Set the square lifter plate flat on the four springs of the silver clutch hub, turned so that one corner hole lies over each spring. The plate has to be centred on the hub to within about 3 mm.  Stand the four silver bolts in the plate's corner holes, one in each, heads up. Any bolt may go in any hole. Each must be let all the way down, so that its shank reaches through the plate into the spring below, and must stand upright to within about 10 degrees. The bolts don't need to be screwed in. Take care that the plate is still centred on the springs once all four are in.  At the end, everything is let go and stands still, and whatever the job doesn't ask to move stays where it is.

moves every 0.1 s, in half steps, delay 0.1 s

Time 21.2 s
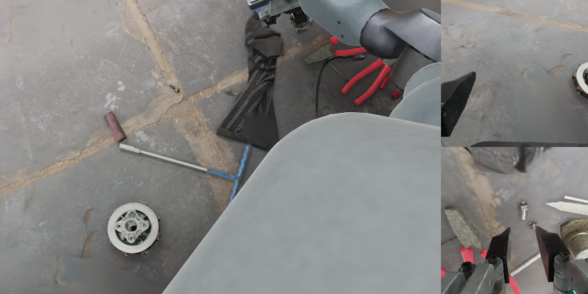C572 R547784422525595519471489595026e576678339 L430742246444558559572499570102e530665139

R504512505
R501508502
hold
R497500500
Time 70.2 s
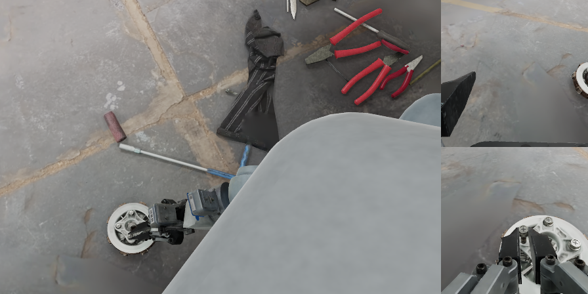C572 R452783293417553482479501598010e589692303 L430742246444558559572499570102e530665139

hold
R500506500
R500512500
R500514500
R500514500
R500512500
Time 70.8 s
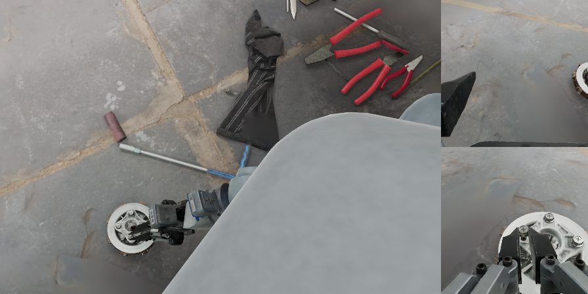C572 R452786293417553482479500598010e588692303 L430742246444558559572499570102e530665139

R500510500
R500504500500500500515
R498502501500500500515
R498500501500500500513
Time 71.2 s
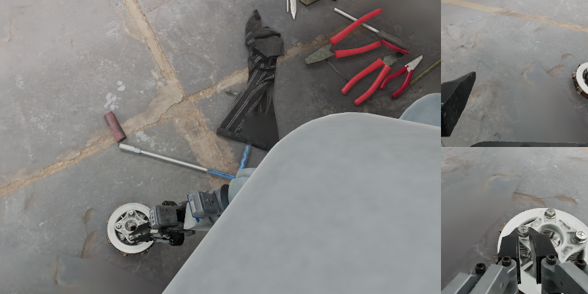C572 R452787293417553482479501598015e587693303 L430742246444558559572499570102e530665139

R500500500500500500505
hold
hold
hold
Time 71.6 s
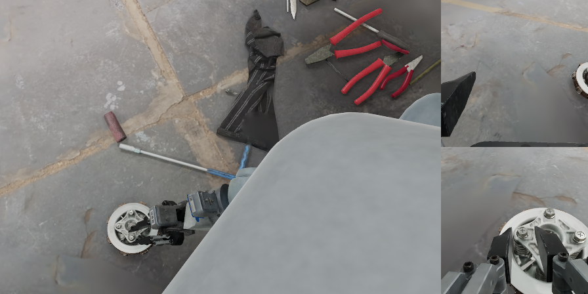C572 R452787293417553482479500598024e588692303 L430742246444558559572499570102e530665139

R507484505500502497500
R513468510502504493500
R523456527505508488500
R528450539504512483500
R532452549506512482500
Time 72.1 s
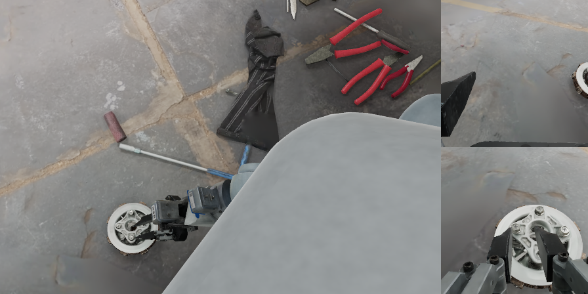C572 R456783296421560486483500599024e592690304 L430742246444558559572499570102e530665139

R530458553506512482500
R532468559504512480500
R533474561503512482500
R533478564504512480500
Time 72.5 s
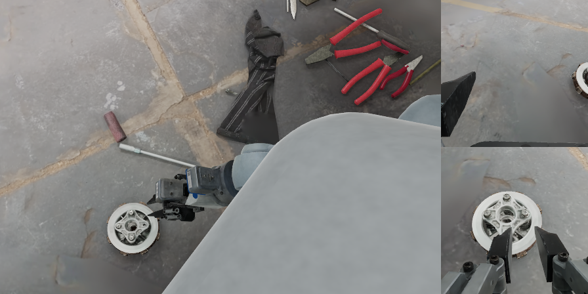C572 R463776307430571495491499600024e598685307 L430742246444558559572499570102e530665139

R535482562503512479500
R532484562502510480500
R533486566502512480500
R530488569504512480500
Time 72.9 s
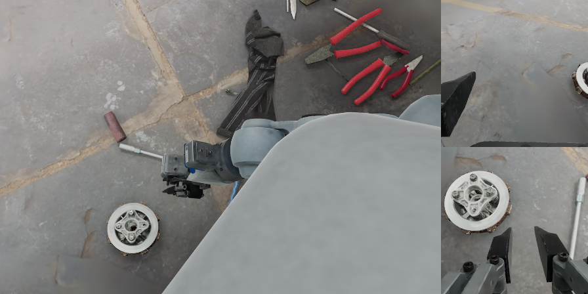C572 R471774319442582501499499600024e600682312 L430742246444558559572499570102e530665139

R529488568502512480500
R530492569502510480500e469412673
R539496580506508476500e455400669
R538500573503508476500
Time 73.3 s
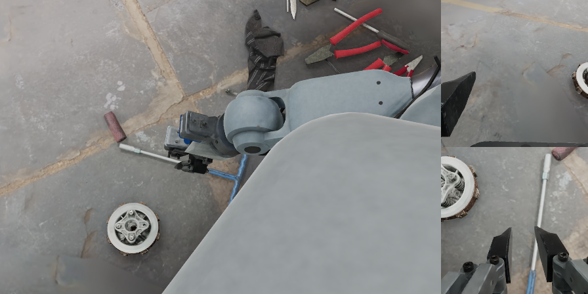C572 R478773332455589505509498600024e596673331 L430742246444558559572499570102e530665139

R533502566499508477500
R533502572499508477500e446428585
R534504576502508477500
R534506576502510477500
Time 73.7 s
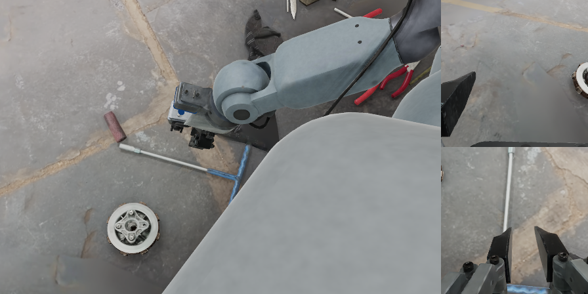C572 R485773344470595506515499599024e586658351 L430742246444558559572499570102e530665139

R537508574499510477500
R536508580499510477500
R536508580499510477500
R535510578497510479500
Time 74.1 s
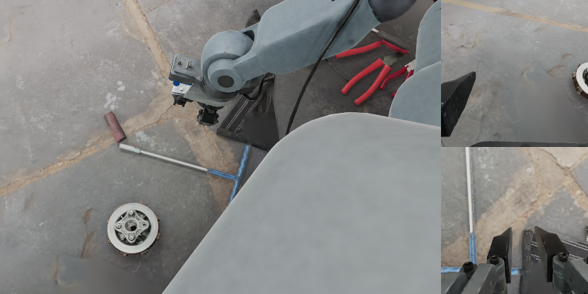C572 R492775357486599505522498598024e574646361 L430742246444558559572499570102e530665139

R534514576497510479500
R535518578496510477500
R531518573496510480500e406452519
R521510558500506487500
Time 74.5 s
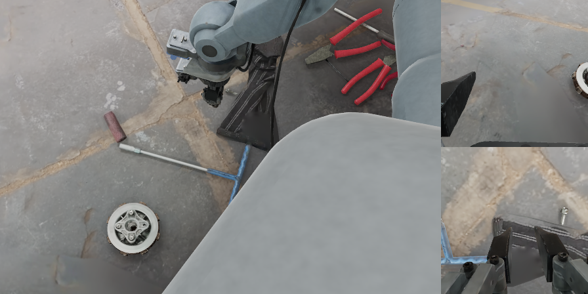C572 R498778368501600499529500596024e559636367 L430742246444558559572499570102e530665139

R520512551501506489500
R519516534498506488500
R514516535498506488500e438488498
R513512534498504491500e445490497
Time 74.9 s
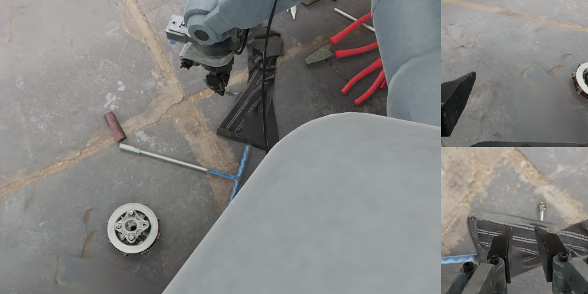C572 R502781375509600497533500594024e548633368 L430742246444558559572499570102e530665139

R509506529500502494500
R508508522500504494500
R503512510496504493500e455500494
R502514509496504493500e444500490
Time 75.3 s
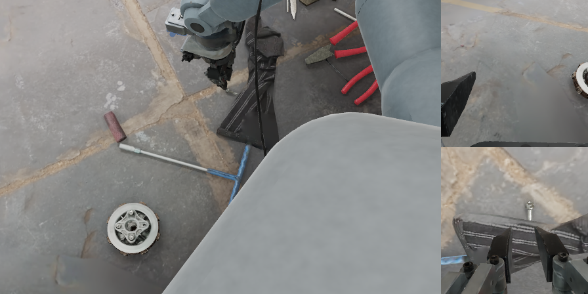C572 R503783379514599495535500594024e540633367 L430742246444558559572499570102e530665139

R506512516499504493500
R506510519499504493500
R505512512499502493500e453504485
R505506509
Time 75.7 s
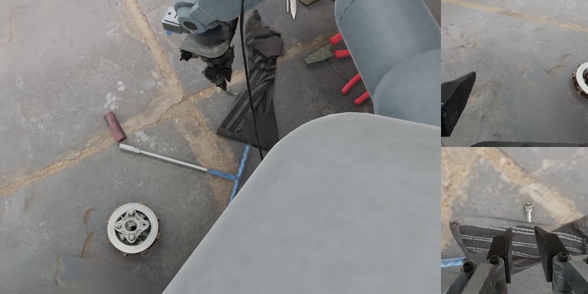C572 R504786380518598492538501593024e531633365 L430742246444558559572499570102e530665139

R503500510
R501498507
hold
hold
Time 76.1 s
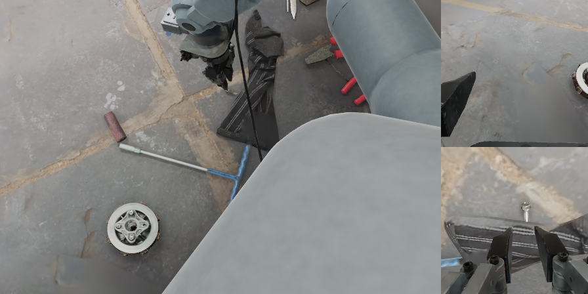C572 R504786381520598492537500593024e528634364 L430742246444558559572499570102e530665139

R500512506
R499524508
R502532506500498500500
R501534504e462524480
R500522503e460510481
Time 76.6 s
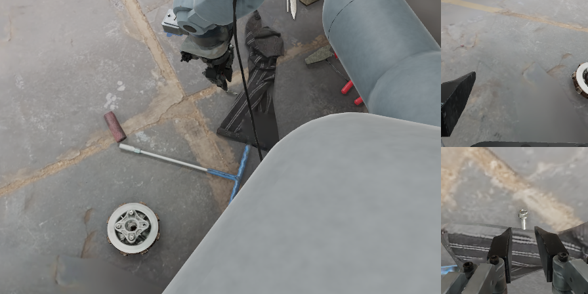C572 R504791382519598492537500593024e526637363 L430742246444558559572499570102e530665139

R505516506502496499500
R505518506
R501520502500496500500
R502516499e474512485
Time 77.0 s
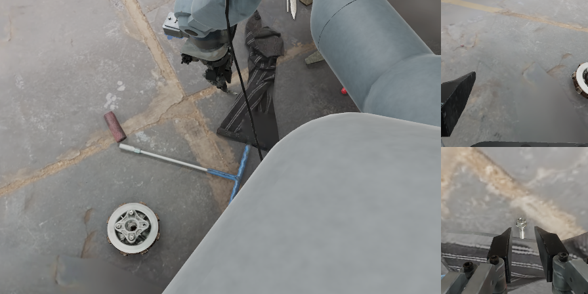C572 R504794383519598493536500593024e521640360 L430742246444558559572499570102e530665139

R501512502e470510483
R504512505
R501514504
R503516497
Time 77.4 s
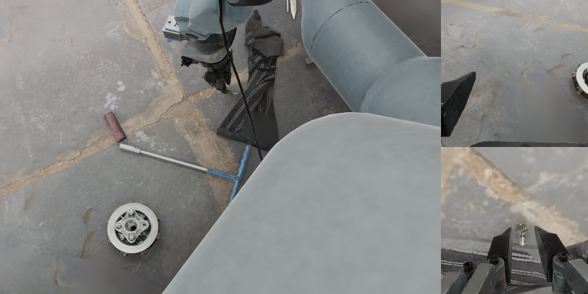C572 R504797383519598493535500594024e517642357 L430742246444558559572499570102e530665139

R502512496
R500506497e484506490
R500504497e484502490
hold
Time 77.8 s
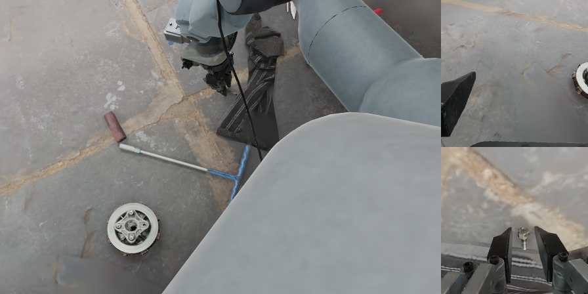C572 R504799383519598492535500594024e516644356 L430742246444558559572499570102e530665139

hold
hold
hold
hold
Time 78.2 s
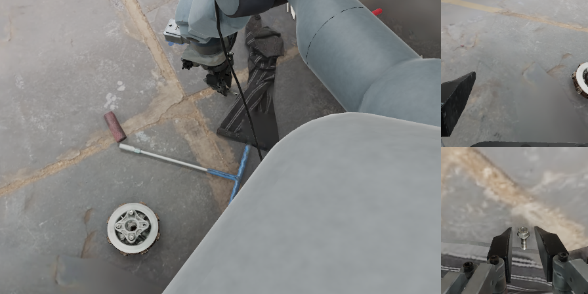C572 R504799383519598493535500594024e515644356 L430742246444558559572499570102e530665139

R498500501502498499476
R498500501500498500476
R499500498500500500485
R501500502500500500492
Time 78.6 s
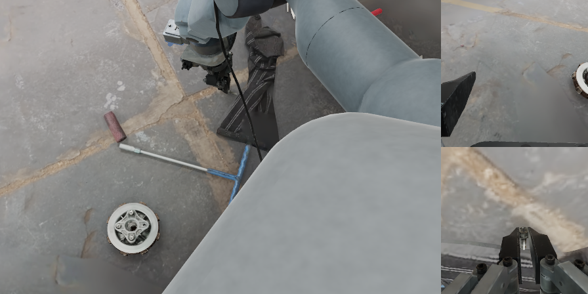C572 R504799383519598493534500594010e515644356 L430742246444558559572499570102e530665139

R502500499500500500492
R502500499500500500492
R499482498503498503492
R496464495504496507492
R489446483505494515492
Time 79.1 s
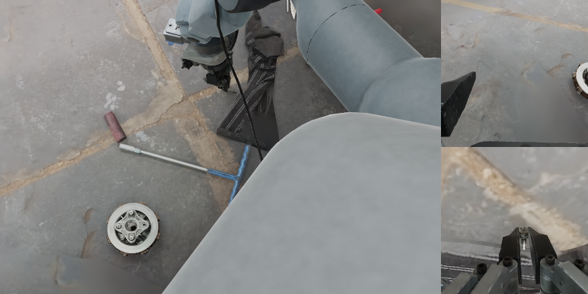C572 R504797383518598495533499594010e515640357 L430742246444558559572499570102e530665139

R487438469507492520492
R489450459504492517492
R492466457503494513492
R497486471501496507492
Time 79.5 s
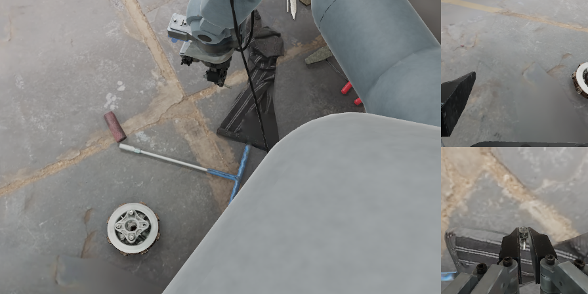C572 R500786381505600501529497596010e520625363 L430742246444558559572499570102e530665139

R504494486
R503500497
hold
R494490490501498504492
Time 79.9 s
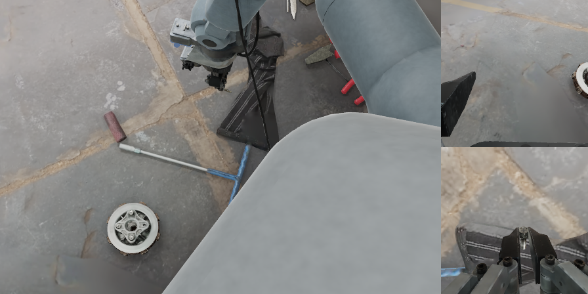C572 R500785378503600501528498596010e521622364 L430742246444558559572499570102e530665139

R489480481503496510492
R483466462506494516492
R479460447505492522492
R473462431505490525492
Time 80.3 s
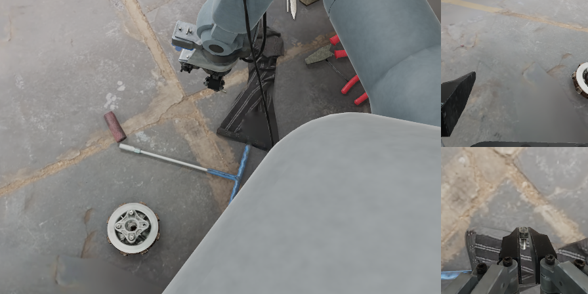C572 R497780375494600506525496597010e524618365 L430742246444558559572499570102e530665139

R474466430505490525492
R476470426502490524492e539490512
R474472430502490524492e540498510
R470476428502490524492
